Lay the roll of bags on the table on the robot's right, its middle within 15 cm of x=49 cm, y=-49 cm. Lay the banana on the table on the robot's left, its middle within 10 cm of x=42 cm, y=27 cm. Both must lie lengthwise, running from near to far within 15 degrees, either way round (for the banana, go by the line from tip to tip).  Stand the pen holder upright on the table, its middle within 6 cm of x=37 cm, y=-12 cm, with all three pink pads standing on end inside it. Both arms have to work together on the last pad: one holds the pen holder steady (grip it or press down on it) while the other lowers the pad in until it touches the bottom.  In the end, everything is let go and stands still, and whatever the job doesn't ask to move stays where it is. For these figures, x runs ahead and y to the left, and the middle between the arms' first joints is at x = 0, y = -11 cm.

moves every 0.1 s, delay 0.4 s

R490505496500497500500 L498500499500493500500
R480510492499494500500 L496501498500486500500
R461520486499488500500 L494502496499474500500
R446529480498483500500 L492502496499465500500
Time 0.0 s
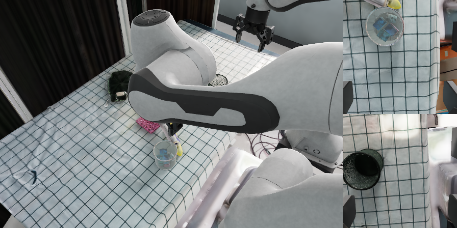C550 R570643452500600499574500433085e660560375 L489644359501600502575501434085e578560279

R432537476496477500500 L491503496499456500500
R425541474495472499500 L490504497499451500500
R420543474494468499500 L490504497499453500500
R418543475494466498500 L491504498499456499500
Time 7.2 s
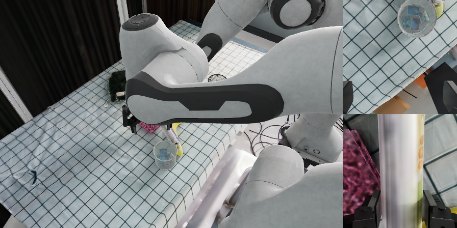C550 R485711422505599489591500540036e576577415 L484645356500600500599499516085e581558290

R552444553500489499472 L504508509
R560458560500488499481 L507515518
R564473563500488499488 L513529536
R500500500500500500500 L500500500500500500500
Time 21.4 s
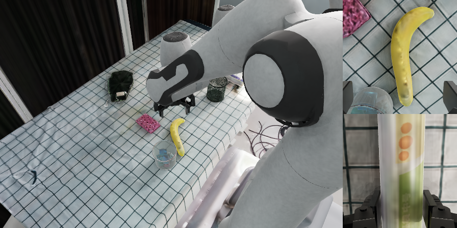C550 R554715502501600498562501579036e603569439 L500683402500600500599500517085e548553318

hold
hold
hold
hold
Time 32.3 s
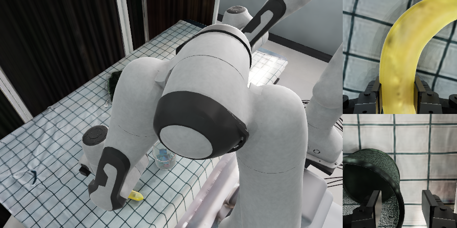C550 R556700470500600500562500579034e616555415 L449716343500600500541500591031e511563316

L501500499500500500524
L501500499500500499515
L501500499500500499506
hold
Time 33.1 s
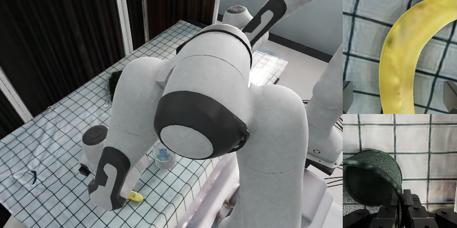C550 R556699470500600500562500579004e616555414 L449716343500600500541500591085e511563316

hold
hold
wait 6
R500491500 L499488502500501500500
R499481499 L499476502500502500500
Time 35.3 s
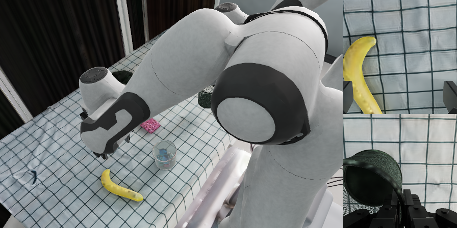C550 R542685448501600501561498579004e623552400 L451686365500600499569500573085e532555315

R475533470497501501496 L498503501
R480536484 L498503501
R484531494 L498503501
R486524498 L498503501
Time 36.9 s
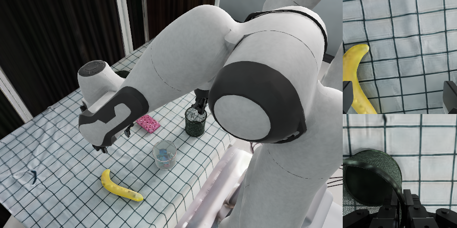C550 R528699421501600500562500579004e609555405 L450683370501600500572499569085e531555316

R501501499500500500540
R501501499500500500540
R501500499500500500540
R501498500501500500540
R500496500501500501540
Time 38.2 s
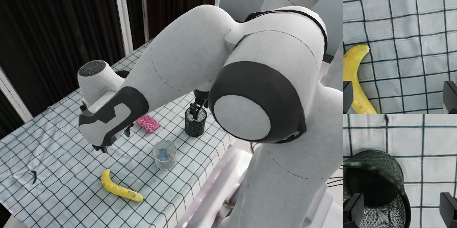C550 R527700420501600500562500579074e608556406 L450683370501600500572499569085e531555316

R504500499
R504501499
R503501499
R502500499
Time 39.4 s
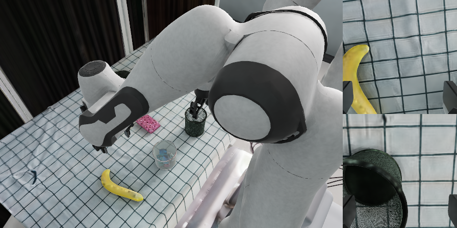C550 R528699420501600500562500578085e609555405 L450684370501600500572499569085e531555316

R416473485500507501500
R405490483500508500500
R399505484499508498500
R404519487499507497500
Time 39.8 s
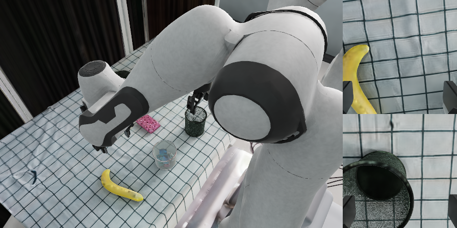C550 R523689420501600500563500578085e612554402 L450684370501600500572499569085e531555316

R411527491499507497500
R432534497500506498500
R450537502501505498500
R468531505502504498500
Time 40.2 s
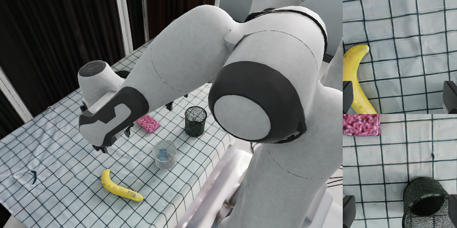C550 R500679413498600500567501575085e604557405 L450684370501600500572499569085e531555316

R480522506502503498500
R486514506503502499500
R489509506503502499500
R491508506504501499500
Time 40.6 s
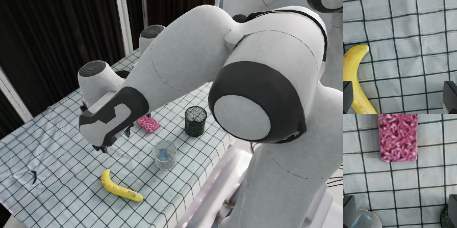C550 R483685410499600498570502572085e589566412 L450684370501600500572499569085e531555316

R492509506503501499500
R493510504
R494509503
R496505502
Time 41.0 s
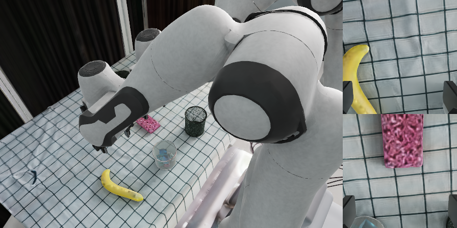C550 R480687410500600497570502571085e585568413 L450684370501600500572499569085e531555316

R498502501
hold
R501497500
R502497500
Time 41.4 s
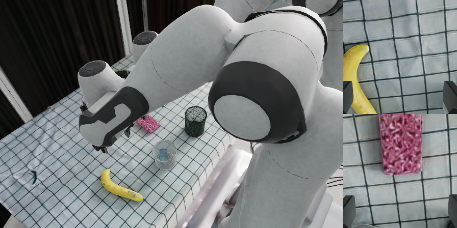C550 R479690411501600499571500571085e583570413 L450684370501600500572499569085e531555316

R502498499
R502498499
R502498499
R502498500
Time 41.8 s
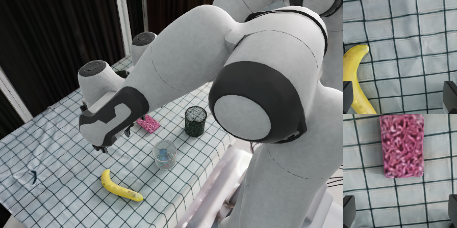C550 R478690411501600499571500571085e582571414 L450683370501600500572499570085e531555316

R502498500
R502498500
R502498500
R502498500
R502499500
R502500500
R502501500
R502501500
R502501500
hold
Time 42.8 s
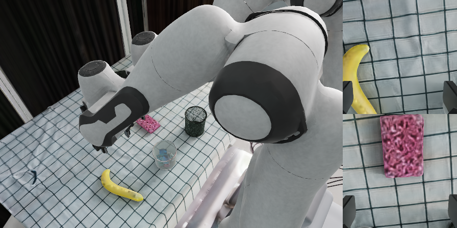C550 R478690411501600500571500571085e583570413 L450683370501600500572499570085e532555315

hold
hold
hold
hold
R500508500
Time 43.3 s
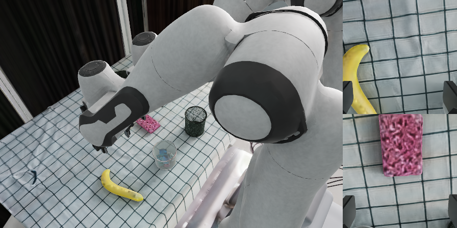C550 R479690411501600500571499571085e583570413 L450683370501600500572499570085e532555315

R501517500
R501532501500498501500
R500545501500497502500
R497553501500497502500
R495557500500497501500
R493551500
R491544499
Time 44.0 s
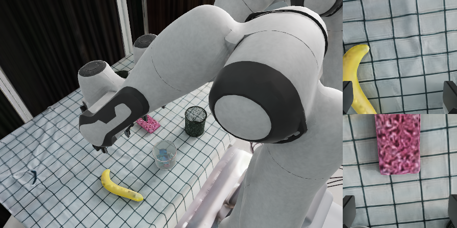C550 R480693411502600500570499571085e582571414 L450683370501600500572499570085e532555315

R489533499
R488525499
R487516499
R486511499
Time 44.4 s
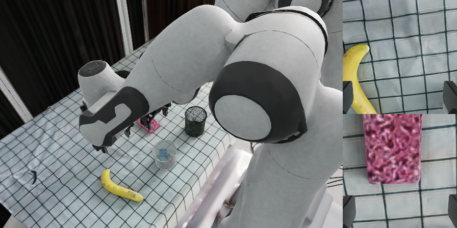C550 R482707412502600499568499573085e578576416 L450683370501600500572499570085e532555315

R486508500
R487508500
R488508500
R488509500
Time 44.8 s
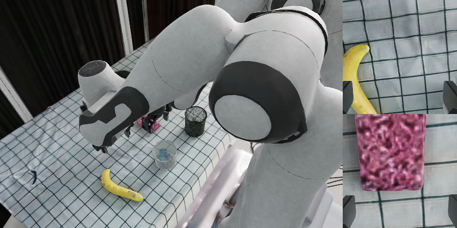C550 R483713412502600499568499573085e575578417 L450683370501600500572499570085e532555315

R490508500
R492507499
R495504500
R498501501
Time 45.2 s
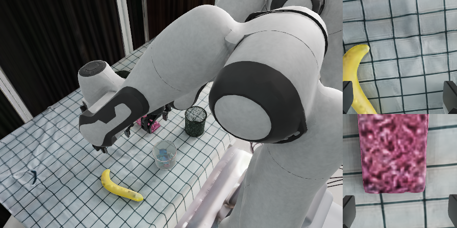C550 R482713412501600499568499573085e574579417 L450683370501600500572499569085e532555315

hold
R501497501
R502497500
R502498500
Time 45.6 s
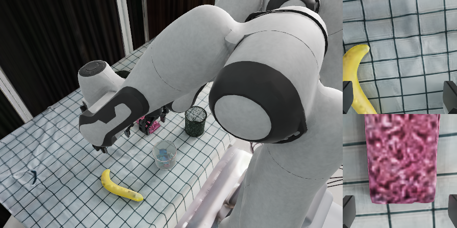C550 R479715411501600500568500573085e572581417 L450683370501600500572499569085e532555315

R502498500
R502498500
R502498500
R502498500
R502498500
R502498500
R502498500
R502498499
R503499499
R503499499
R503500499
R502500499
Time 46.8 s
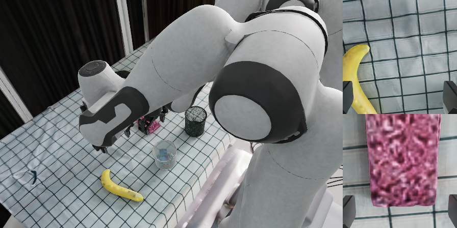C550 R479715412500600500568500573085e572581417 L450683370501600500572499569085e532555315

hold
hold
hold
hold
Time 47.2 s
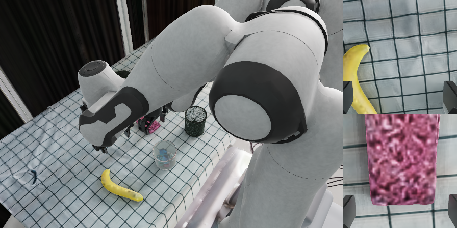C550 R479715412500600500568500573085e573581417 L450683370501600500572499569085e532555315

R500500500500500500460
R500500500500500500460
R500500500500500500460
R500500500500500500460
R500500500500500500460
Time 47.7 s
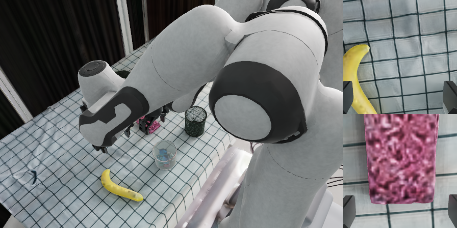C550 R480715412501600500568500573083e573581417 L450683370501600500572499569085e532555315

R500500500500500500460
R500501500500500500460
R500500500500500500460
hold
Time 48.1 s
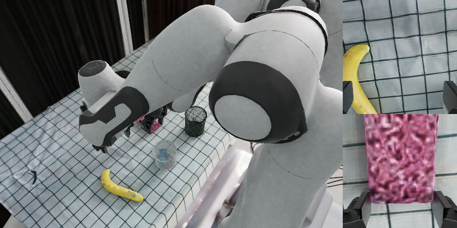C550 R479715412500600500568500573056e573581417 L450683370501600500572499569085e532555315

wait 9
R500488500497502500490
R500475500495504500490
R501455499486512499490
R505439498478518498490
R508429499471522497490
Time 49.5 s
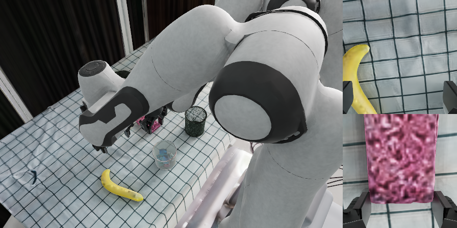C550 R480715412500600500568500573056e573580417 L450683370501600500572499569085e532555315

R510426500467524497490
R513430498465526498490
R514435495464526498490
R518440493464526499490
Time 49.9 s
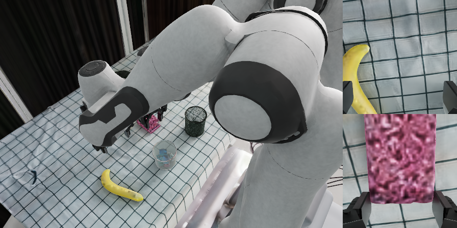C550 R479703411500599487578509562056e578576420 L450683370501600500572499569085e532555315

R521443491463526499490
R528446491464527499490
R534449493464527500490
R545459494465528500490
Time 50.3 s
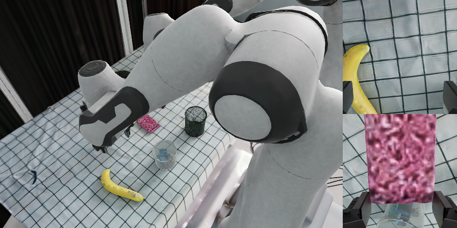C550 R481681412494589455592522531056e590569425 L450683370501600500572499569085e532555315

R553468494466528500490
R562483495467529501490
R567492495467530501490
R564505497471528501490
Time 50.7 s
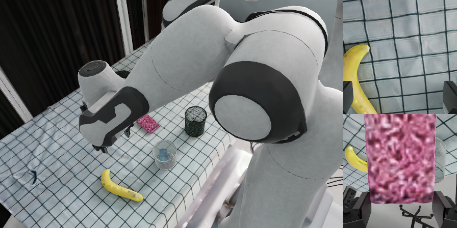C550 R488666411479567429597524493056e601563425 L450683370501600500572499569085e532555315

R558513499474526502490
R538516501481520503490
R521516501486516504490
R505507503491510505490
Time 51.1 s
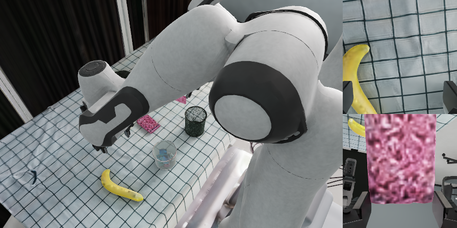C550 R506662410458540418591511459056e611557418 L450683370501600500572499569085e532555315

R495499503495506505490
R490494505497504506490
R488492506498504506490
R489492506498504506490
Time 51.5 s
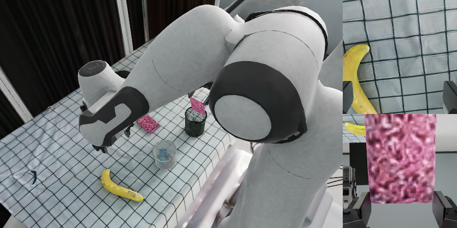C550 R521670409444526421581498442056e614556417 L450683370501600500572499569085e532555315

R489493506498503506490
R491494505499502505490
R494497504499502504490
R495498503
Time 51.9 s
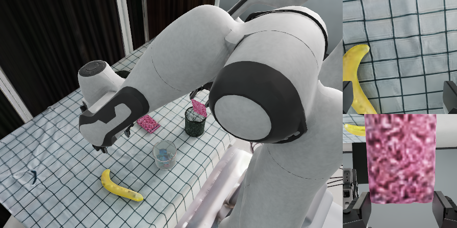C550 R522670408442525422580497440056e614556418 L450683370501600500572499569085e532555315

R497500501
hold
hold
hold
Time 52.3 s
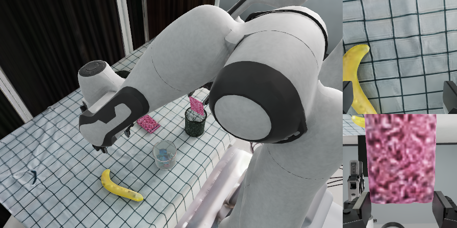C550 R520669410439521423578500438056e614556418 L450683370501600500572499569085e532555315

hold
hold
hold
hold
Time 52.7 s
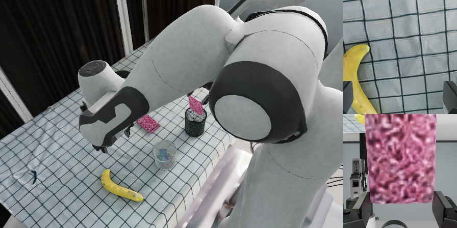C550 R519669410439520424578501437056e614557420 L450683370501600500572499569085e532555315

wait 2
R500502500
R499503500
R498506501
R498508501
R498511501
R498514501
R498515501
R498516501
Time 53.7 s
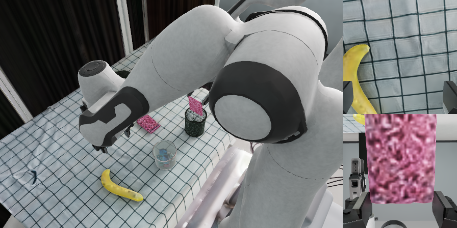C550 R519669409439520423578500438056e614557420 L450683370501600500572499569085e532555315

R498516502
R498513502
R498513502
R499514501
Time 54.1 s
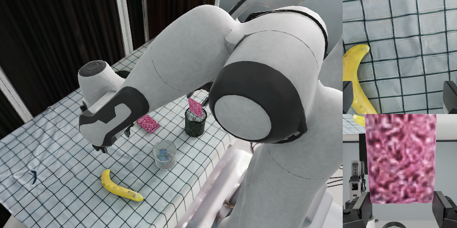C550 R519671409439520423578500438056e613558422 L450683370501600500572499569085e532555315

R499515501
R499516501
R499516501
R499514501
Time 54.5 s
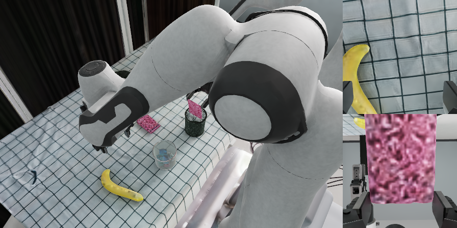C550 R519673410438519424578500437056e612559425 L450683370501600500572499569085e532555315

R500514501
R500514501
R500515501
R500516501
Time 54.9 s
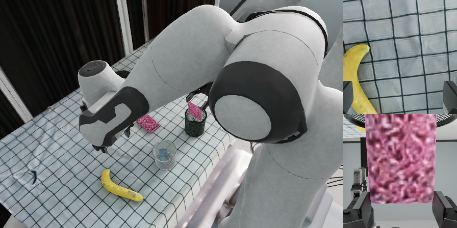C550 R519676409438519424578500437056e611560428 L450683370501600500572499569085e532555315

R500516501
R500514501
R500514500
R501515500501498499490
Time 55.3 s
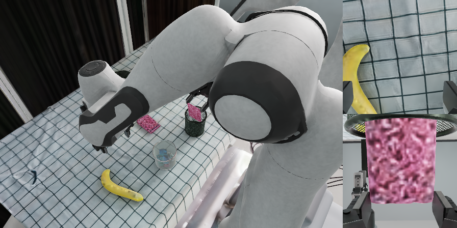C550 R519679410438519424577500437056e610562430 L450683370501600500572499569085e532555315

R501516500502497499490
R501516501502497499490
R501516501502497499490
R501514500502497499490
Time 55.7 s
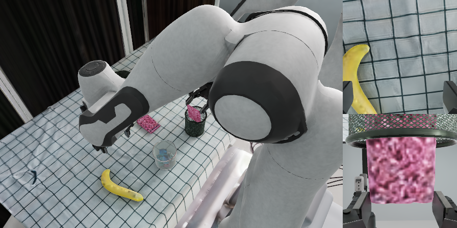C550 R518681410437519424577500436056e609563433 L450683370501600500572499569085e532555315

R502514500501497499490
R503515499501497499490
R504516499502497499490
R504516499502497499490
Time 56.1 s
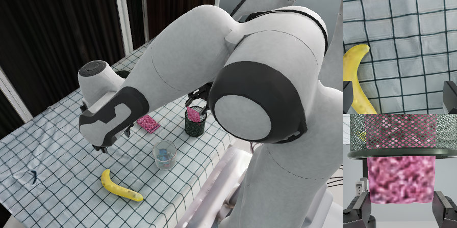C550 R518684410437519424577500436056e608565435 L450683370501600500572499569085e532555315

R504516499502497500490
R504514500502497500490
R503511500502497500490
R503509500502497499490
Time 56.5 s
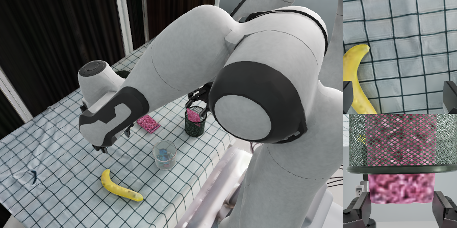C550 R518686410438519424577499436056e607566437 L450683370501600500572499569085e532555315

R502507500502497499490
R502506500502497499490
R502506500502497499490
R502504500
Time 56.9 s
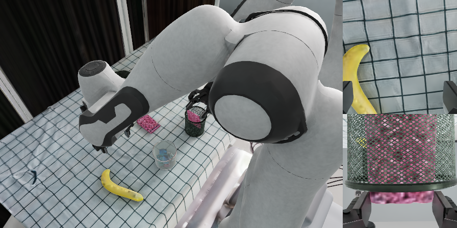C550 R519689409437519424577499436056e606568439 L450683370501600500572499569085e532555315

R501503500
hold
hold
hold
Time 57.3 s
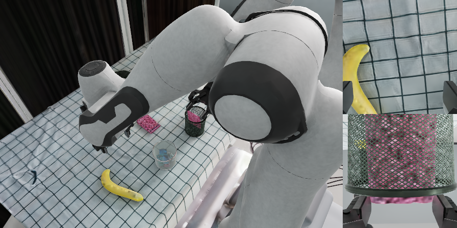C550 R519690410439520424578500437056e606568440 L450683370501600500572499569085e532555315

hold
hold
R500499500500500500529
R500499500500500500529
